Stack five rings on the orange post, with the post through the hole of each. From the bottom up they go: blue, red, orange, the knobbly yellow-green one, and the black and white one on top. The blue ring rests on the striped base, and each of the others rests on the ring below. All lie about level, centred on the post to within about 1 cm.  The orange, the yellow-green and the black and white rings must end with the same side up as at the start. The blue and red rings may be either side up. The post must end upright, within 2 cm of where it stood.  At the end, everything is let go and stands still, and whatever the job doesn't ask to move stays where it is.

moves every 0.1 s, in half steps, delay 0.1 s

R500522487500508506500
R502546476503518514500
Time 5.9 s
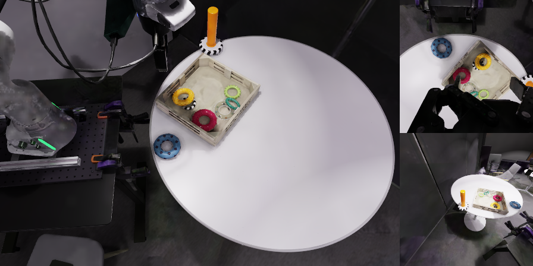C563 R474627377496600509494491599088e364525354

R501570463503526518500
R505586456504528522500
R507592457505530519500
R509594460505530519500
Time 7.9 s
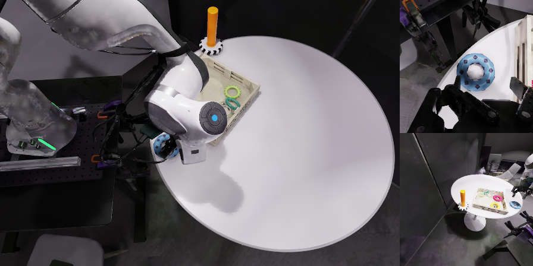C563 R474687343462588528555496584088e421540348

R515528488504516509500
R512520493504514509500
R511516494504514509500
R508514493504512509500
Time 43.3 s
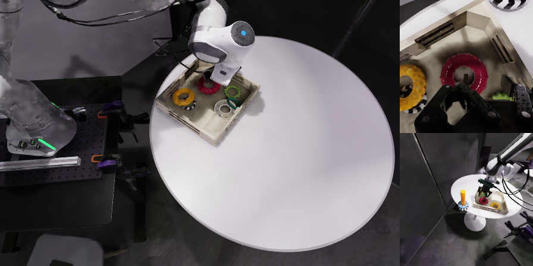C563 R516696415485593533592500539068e437559374

R489492464516450513515
R492504467516448513507
R495514474516448513500
R497520480516446513500
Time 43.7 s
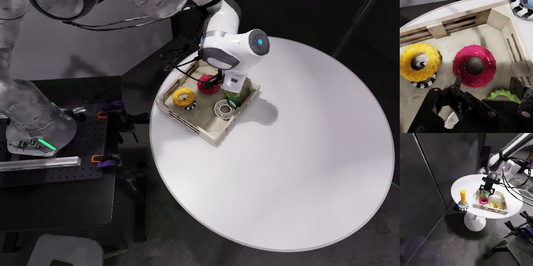C563 R514694409472590535579501561087e440561369

R500532487512462508500
R502540493507476506500
R499542498504488505500
R496528501501492504500
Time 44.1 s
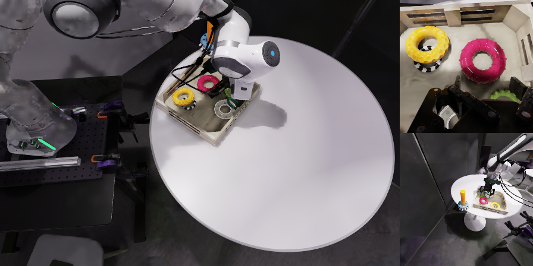C563 R514698406463586534567500574087e445568366

R493520505501494504500
R492514507
R492512507
R491510505
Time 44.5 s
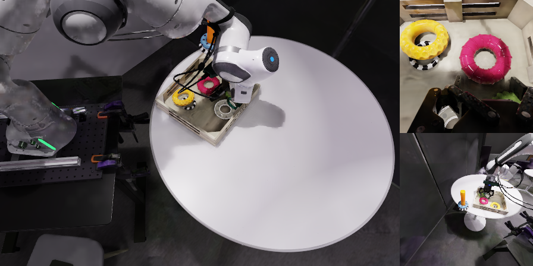C563 R514702407461586534565499576087e446571366

R490510508
R486508509
R487506511
R488504509
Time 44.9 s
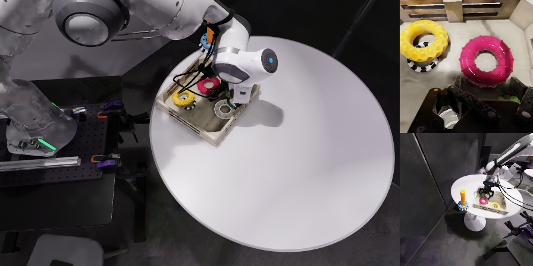C563 R513704408460585534565500576087e447572366

R491502505
R493502503
R494502500
R494502500
R494502500
R494502500
R494502500
R494502500
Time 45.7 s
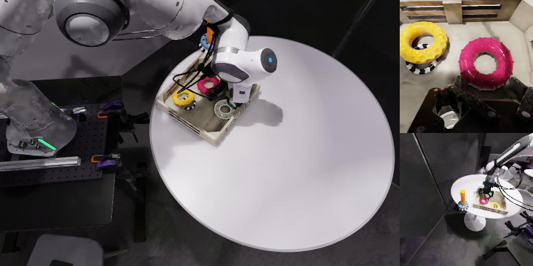C563 R512704408460585534565500576087e447572367

hold
hold
hold
R501496497
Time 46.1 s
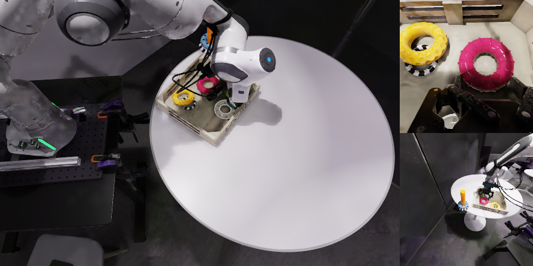C563 R511704409460585534564500577087e447572367

R501496497
R499496498
R499496498
R499496498
R499496498
hold
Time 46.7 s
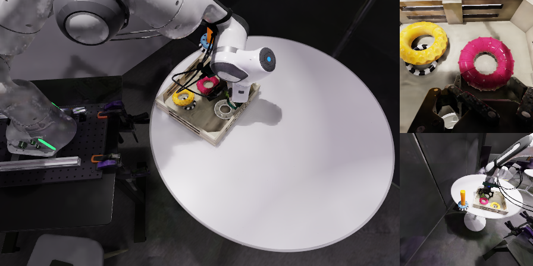C563 R512704409460585534565500576087e447572367

hold
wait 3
R496500506
R493500509
R492500512
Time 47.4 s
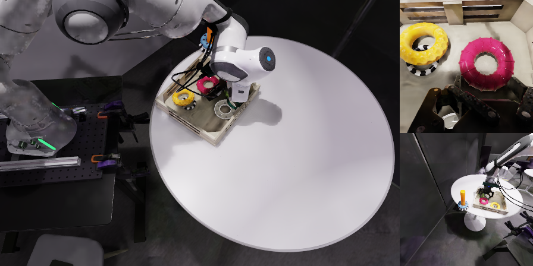C563 R511704409460585533565501576087e446571367

R490500514
R492500512
R493500511
R495500508
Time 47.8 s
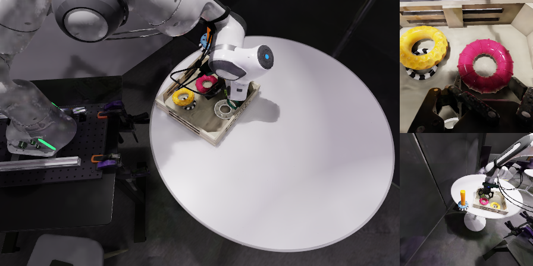C563 R510704410460586533564501577087e446571368

R496500508500502500478
R498500505500502500478
R500500504500502500480
R500500504502502499491
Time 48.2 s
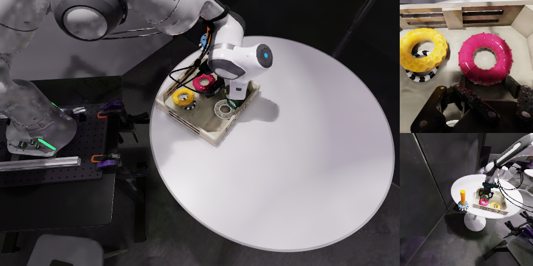C563 R509704410460586532565501576074e446570368

R500502504502502499493
R500502504502502499493
R500502504502502499494
R500502504
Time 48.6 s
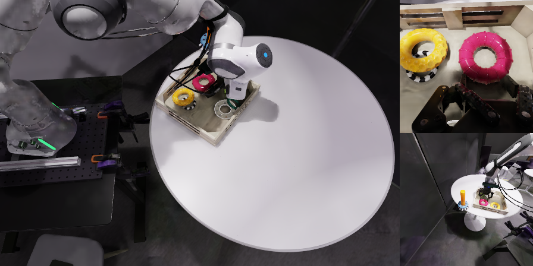C563 R509704410460586532565501576071e446570368

R500502504
R500502504
R500502504
R500502504
R500502504502500499517
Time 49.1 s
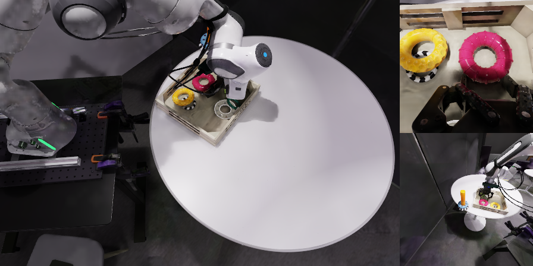C563 R509704410460586532565501576070e445570368

R500502504502500499517
R501502502500500500517
R503498501500500500507
R506496500
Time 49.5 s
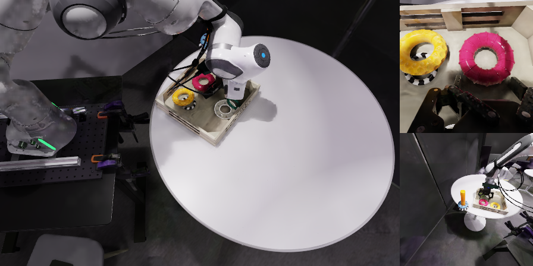C563 R508705411461586533565501576088e445570368

R508496499
R506496500
R506496500
R506496500
R504496499
hold
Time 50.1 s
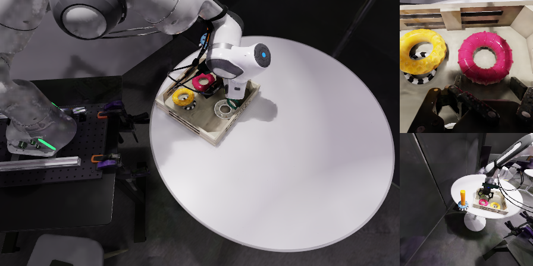C563 R509704411461586533565501576088e445570368

R493500498501512502500
R485500499501526502500
R478500500501534502500
R469500497498536501500
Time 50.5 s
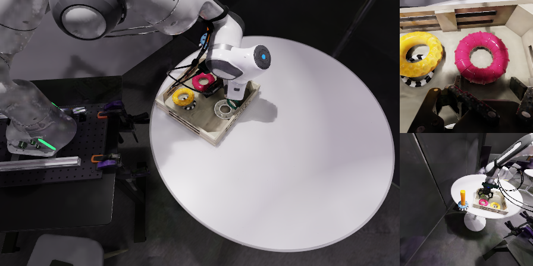C563 R510704412463586536570500571088e445569368

R467496502498526501500
R466492506497516499500
R470492511497508499500
R474492512
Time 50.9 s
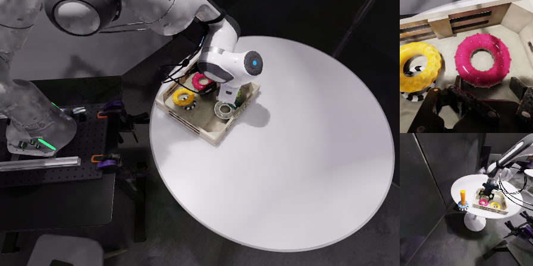C563 R508705412467585541579501562088e444567368

R476494511
R479496508
R481496507
R484498504497500499478
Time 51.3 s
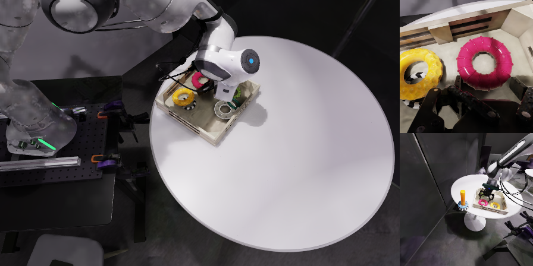C563 R506704414468585541579501561088e443565368

R484498504497500499478
R486498503497500499481
R485498501497500499491
R485504501
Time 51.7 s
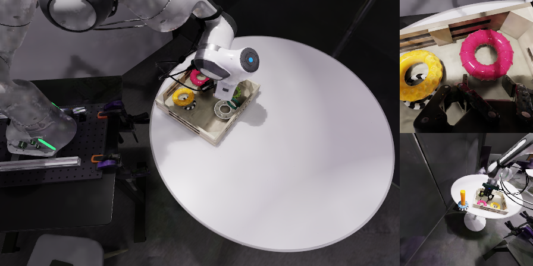C563 R506704414468586541580501561066e443564368

R485504501
R488504502
R492502501
R494502500
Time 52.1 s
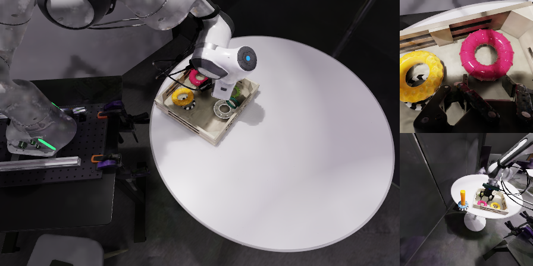C563 R505704414469586540580501560066e442563368

R496502501
R496502501
R496502501
R496502501
R496502501
R496502501501500502522
R498502501501500502522
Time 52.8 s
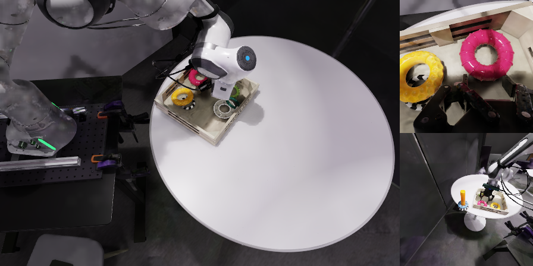C563 R504704414469586540580501561067e442563368

R498502501501500502519
R509498501502500499510
R515496499
R515496499
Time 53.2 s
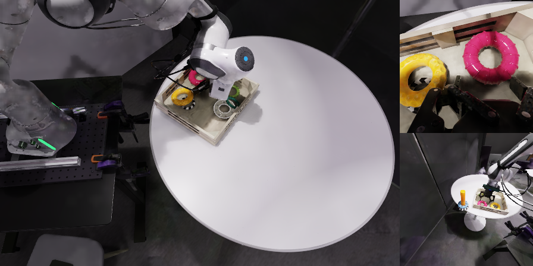C563 R502705414467586540579502561088e442563368

R515496499
R514496497
R510498498
R506500498
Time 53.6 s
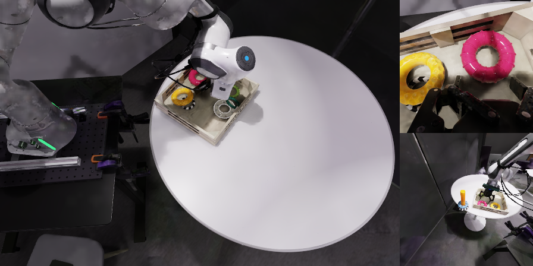C563 R504704414468586540580501561088e442563368

hold
hold
R494504513501486502500
R494504524501476502500
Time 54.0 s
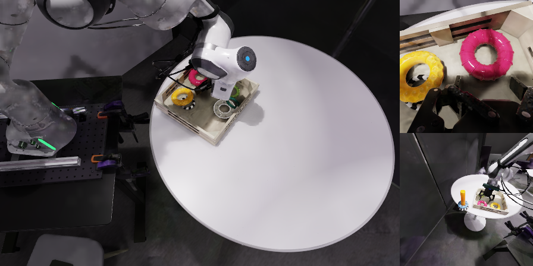C563 R504704414469586540580501561088e442563368

R493504528500472500500
R495506521497476499500
R493506515496482500500
R488506509496488500500
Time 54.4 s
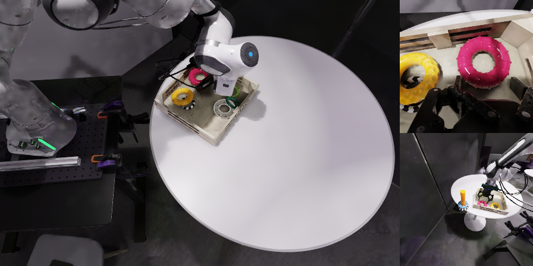C563 R504703418465585539574499567088e443565369

R486506507494490500500
R486506503494492500500
R486506503494492500500
R485504501494494500500
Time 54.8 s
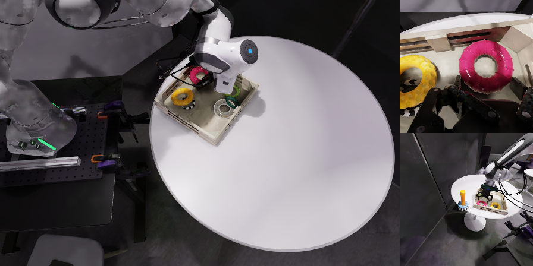C563 R503703420464585539572499569088e443565370

R485504501494494500500
R484504502494494500500
R484504502494494500478
R484504502494494500478
R485506501494494500479
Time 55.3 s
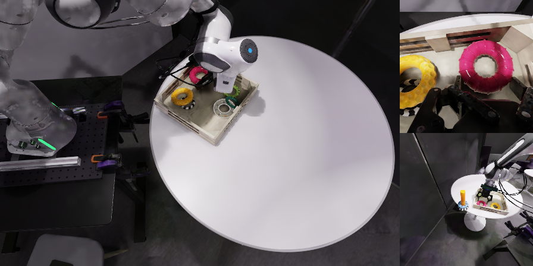C563 R503703420464585538572499569087e442565371

R484506502494494502490
R484506502494496502490
R483506500496496501490
R483506500
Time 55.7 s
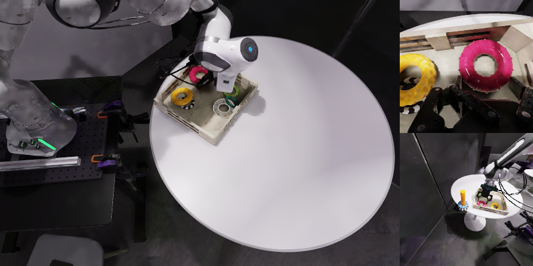C563 R503703421464585538571499570085e442565371

R483506500
R483506500
R485506499
R486508497
R486508497
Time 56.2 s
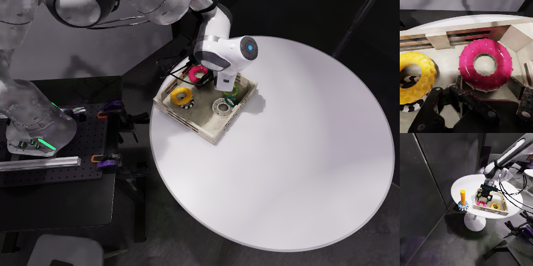C563 R503703421464586537570499571083e442565371

R486508497
R486508497
R496490489
R506472481497502503490
R527440464
R551410449
R576380442498506501460
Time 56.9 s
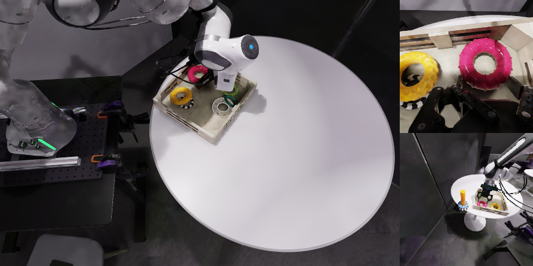C563 R503701420462585536570501572081e442564370

R592362438499508498460
R593354446499508498460
R590354456499506498460
R581354478499506498460
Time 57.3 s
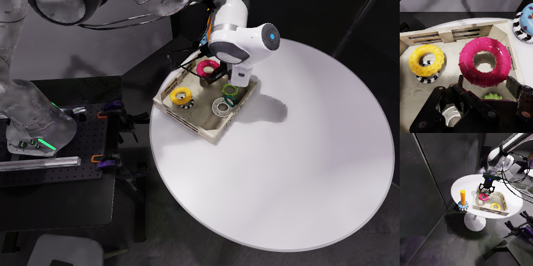C563 R513684412463585536571501570076e440560367

R576356497500506500460
R560366523498506501460
R550376541497506499460
R500500500500500500460
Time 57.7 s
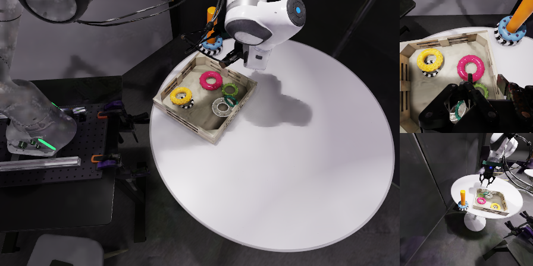C563 R522664413463585538572501569045e439558366

R500500500500500500460
R495516487501500502469
R511502489501502497479
R515490490502502495489
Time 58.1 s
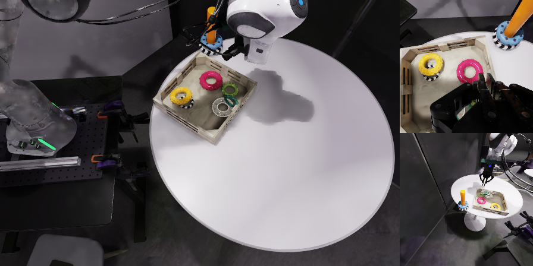C563 R521664415461585537572503569006e439559366

R517488489
R517488489
R517488489
R516488492
